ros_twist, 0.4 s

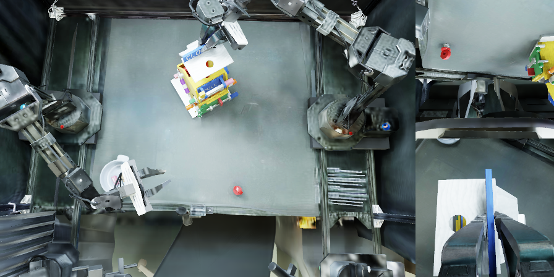R 119 5 339, -36 62 -70, 86 52 2, 7. L -216 111 176, 34 -70 -62, 91 41 3, 22. Camera -267 -11 1064, 19 0 -98, 2 -100 1

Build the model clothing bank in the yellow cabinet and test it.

right_twist: {linear: {x: 0.000, y: 0.002, z: -0.029}, angular: {x: 0.00, y: 0.00, z: 0.00}}
right_gripper: {position: 0.000}
left_twist: {linear: {x: 0.000, y: 0.000, z: 0.000}, angular: {x: 0.00, y: 0.00, z: 0.00}}
left_gripper: {position: 0.022}
